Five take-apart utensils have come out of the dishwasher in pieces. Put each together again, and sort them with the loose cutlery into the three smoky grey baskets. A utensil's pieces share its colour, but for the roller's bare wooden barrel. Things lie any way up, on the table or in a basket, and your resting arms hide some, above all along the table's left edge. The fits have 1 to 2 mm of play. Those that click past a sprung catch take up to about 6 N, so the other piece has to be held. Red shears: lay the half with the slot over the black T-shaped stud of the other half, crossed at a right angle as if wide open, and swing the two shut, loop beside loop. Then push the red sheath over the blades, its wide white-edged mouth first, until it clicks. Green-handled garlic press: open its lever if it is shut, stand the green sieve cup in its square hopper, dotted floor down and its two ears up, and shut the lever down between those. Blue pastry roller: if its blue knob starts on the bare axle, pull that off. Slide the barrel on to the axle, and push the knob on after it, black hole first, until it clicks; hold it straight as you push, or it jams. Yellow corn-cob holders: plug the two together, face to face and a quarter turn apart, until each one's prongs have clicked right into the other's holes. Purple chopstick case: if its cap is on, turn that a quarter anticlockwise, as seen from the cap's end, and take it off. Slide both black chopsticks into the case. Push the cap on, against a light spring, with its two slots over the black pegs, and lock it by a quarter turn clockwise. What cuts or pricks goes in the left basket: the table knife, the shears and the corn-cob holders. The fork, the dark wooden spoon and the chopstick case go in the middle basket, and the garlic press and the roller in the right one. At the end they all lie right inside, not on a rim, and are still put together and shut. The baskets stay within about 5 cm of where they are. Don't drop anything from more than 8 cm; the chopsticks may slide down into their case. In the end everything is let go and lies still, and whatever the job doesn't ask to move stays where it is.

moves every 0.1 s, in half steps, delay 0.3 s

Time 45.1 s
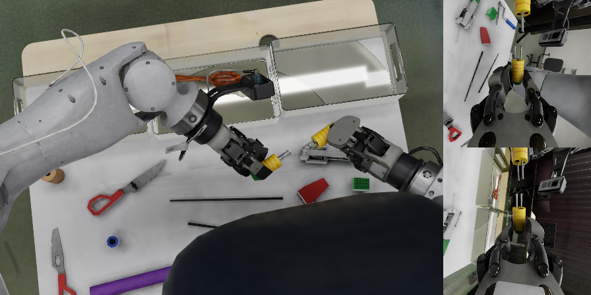C581 R541721288422529556483405526023e640646227 L517720269572551452531415456023e421652251

R498496502
R498496502 L502496500
R498496502 L502496500
R498496502
R498496502
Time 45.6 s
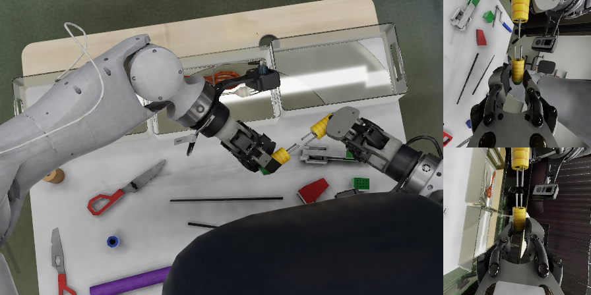C581 R541720290422525557484404520023e640647228 L519719270573548451531413461023e424653252

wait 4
R491500493498500502490
R485502488
R484504484
R486506484
R487504487
R487504487
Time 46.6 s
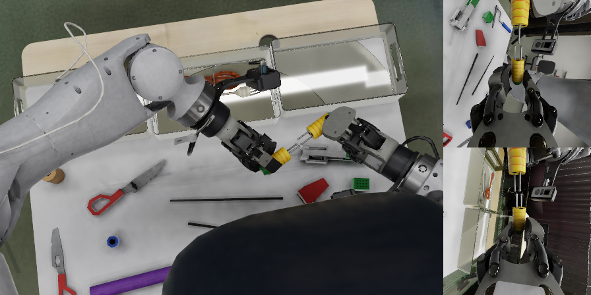C581 R538719289422525557484403521023e639647229 L519718270573548451531413461023e424653252

R487504487
R487504487
R493504489
R497504492
R501504494
